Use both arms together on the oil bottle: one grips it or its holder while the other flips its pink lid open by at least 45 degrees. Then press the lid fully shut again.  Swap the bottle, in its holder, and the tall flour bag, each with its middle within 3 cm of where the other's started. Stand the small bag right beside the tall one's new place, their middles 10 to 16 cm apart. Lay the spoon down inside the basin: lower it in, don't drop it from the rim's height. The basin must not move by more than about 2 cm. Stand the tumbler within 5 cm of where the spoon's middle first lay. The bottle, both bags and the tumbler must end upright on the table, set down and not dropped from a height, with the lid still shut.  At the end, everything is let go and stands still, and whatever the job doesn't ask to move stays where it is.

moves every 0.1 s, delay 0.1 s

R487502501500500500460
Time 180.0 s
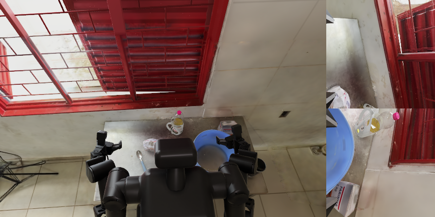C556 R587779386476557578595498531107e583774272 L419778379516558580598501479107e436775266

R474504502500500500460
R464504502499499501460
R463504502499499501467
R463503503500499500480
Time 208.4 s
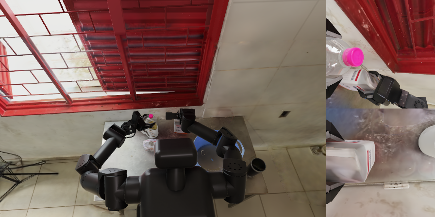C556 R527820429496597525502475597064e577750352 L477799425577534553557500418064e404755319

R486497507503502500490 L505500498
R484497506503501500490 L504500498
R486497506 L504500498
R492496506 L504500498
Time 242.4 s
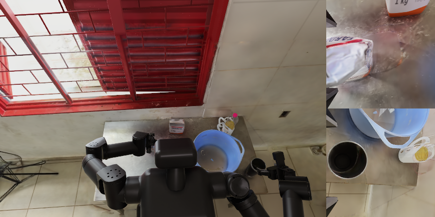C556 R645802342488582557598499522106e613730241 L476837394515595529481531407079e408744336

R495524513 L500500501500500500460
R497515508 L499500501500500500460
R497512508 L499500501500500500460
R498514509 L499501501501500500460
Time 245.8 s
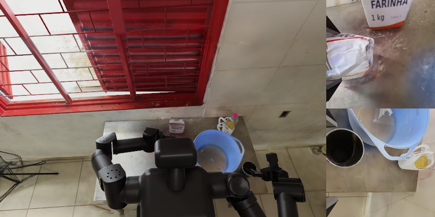C556 R633801337488582556598499522106e607729236 L493831399514595529481531407072e422746344

R481521506 L524500511
R489523509 L518504508
R494521510 L511507506
R497517509 L507508504
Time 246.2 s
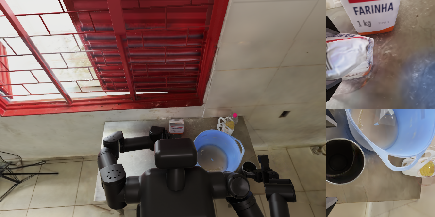C556 R628809340488582556598499522106e605733236 L501833402515595529481531407072e429748346

R498510506 L504504503
R498508505 L502502502
R499508505 L501502503
R499508505 L501502502
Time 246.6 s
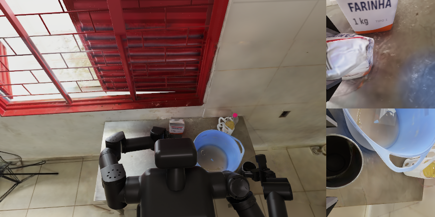C556 R627814342488582557598500522106e606736239 L501835402514595529482531407071e431749346

R499507504 L501501502
R499506503 L501501502
R499505503 L500502501e501505497
R499504503 L500502501e501505496
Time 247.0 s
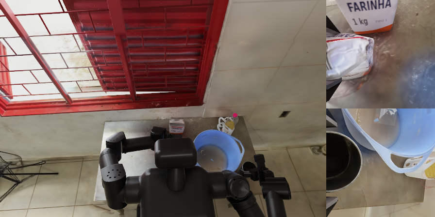C556 R627816343488582557598500522106e607738240 L502835403515594530481532407071e431749345

R499504503 L500503500
R500504503 L499504500
R500502502 L499503499
L499503499
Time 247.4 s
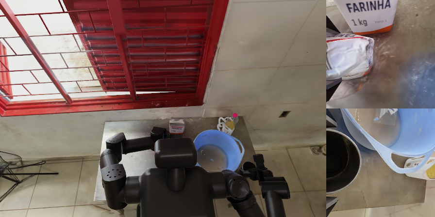C556 R627818344488582557598500522106e607738241 L502836403515594530481532407071e431750345

L499502499
L499502499
L499502499
L499502499
L499502499
L499502499
L499502499
L499502499
L499502499
L499502499
L499502499
R500500500499500500460 L499502499500500501525
R500500500499500500460 L499502499500500501525
R499499500500500500460 L499502499500500500521
